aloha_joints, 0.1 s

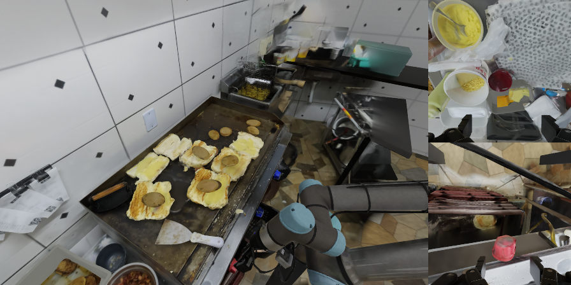R joints 111 -133 152 -133 -84 25, 202 -261 143, 34 24 -91, 0 97 25, 60. L joints 73 -126 111 -104 -81 -16, 377 575 431, 51 0 -86, -3 100 -1, 87. Camera 147 8 904, 40 -64 -65, -85 -53 1
[1.269, -2.204, 1.933, -1.808, -1.419, -0.287, 0.99, 1.943, -2.329, 2.658, -2.318, -1.473, 0.439, 0.69]

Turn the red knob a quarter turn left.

[1.269, -2.204, 1.933, -1.808, -1.419, -0.287, 0.99, 1.957, -2.283, 2.685, -2.393, -1.478, 0.452, 0.59]
